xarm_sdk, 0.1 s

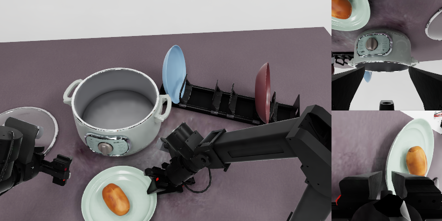R 178 -2 25, -12 65 -75, -12 74 66, 18. L 207 218 184, 68 -31 -66, 41 91 -1, 77. Camera -165 -5 753, 65 -5 -76, -7 -100 1
right.set_servo_cartesian([178.0, -1.7, 25.3, 138.3, -0.3, -170.3])
right.set_gripper_position(145)
left.set_servo_cartesian([206.9, 217.8, 184.4, -178.9, 48.5, 156.7])
left.set_gripper_position(615)

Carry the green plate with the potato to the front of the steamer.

right.set_servo_cartesian([178.1, -1.6, 25.4, 138.3, -0.2, -170.3])
right.set_gripper_position(159)
left.set_servo_cartesian([206.7, 217.6, 184.3, -178.9, 48.5, 156.7])
left.set_gripper_position(625)
